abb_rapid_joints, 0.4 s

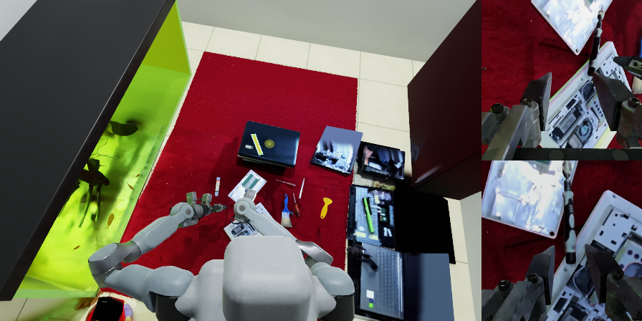R joints -43 82 -24 82 90 -17 79, 430 -6 92, 30 -8 -95, -35 -94 -3, 29. L joints 40 -36 33 -91 -105 24 -9, 417 123 123, 31 -57 -76, 1 -80 60, 38. Camera 1 50 1538, 44 -1 -90, 0 -100 1
T_ROB_R: MoveAbsJ [-42.5,81.7,-24.0,82.1,90.0,-17.0,79.0], vmax, fine, tool0;
T_ROB_R: g_MoveTo 29.2;
T_ROB_L: MoveAbsJ [40.1,-36.3,33.4,-91.0,-105.1,24.2,-9.3], vmax, fine, tool0;
T_ROB_L: g_MoveTo 37.9;

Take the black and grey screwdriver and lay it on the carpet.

T_ROB_R: MoveAbsJ [-39.9,82.1,-26.6,79.8,91.9,-14.9,80.8], vmax, fine, tool0;
T_ROB_R: g_MoveTo 32.0;
T_ROB_L: g_MoveTo 39.1;
